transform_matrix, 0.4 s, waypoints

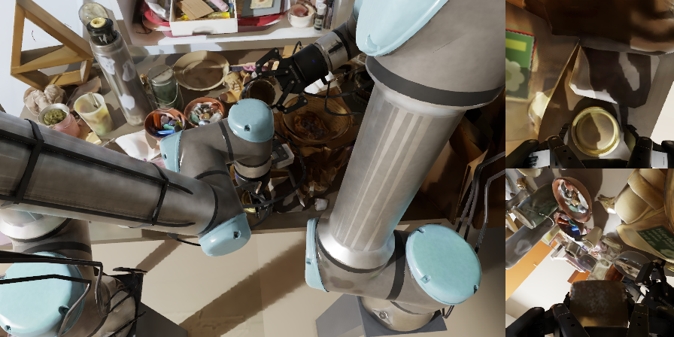R 395 -47 193, -32 88 -34, -68 -47 -56, 66. L 234 -29 9, 0 0 -100, -94 -34 0, 74. Camera -123 -10 724, 53 -3 -85, -8 -100 -1
right matrix: 0.659 -0.682 -0.318 0.395 -0.055 -0.466 0.883 -0.047 -0.750 -0.564 -0.344 0.193; gripper: 0.066
left matrix: 0.344 -0.939 0.002 0.234 -0.939 -0.344 0.005 -0.029 -0.004 -0.003 -1.000 0.009; gripper: 0.074

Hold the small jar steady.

right matrix: 0.656 -0.684 -0.319 0.394 -0.056 -0.465 0.883 -0.046 -0.753 -0.561 -0.343 0.193; gripper: 0.026
left matrix: 0.136 -0.991 0.002 0.255 -0.991 -0.136 0.007 -0.005 -0.007 -0.003 -1.000 0.163
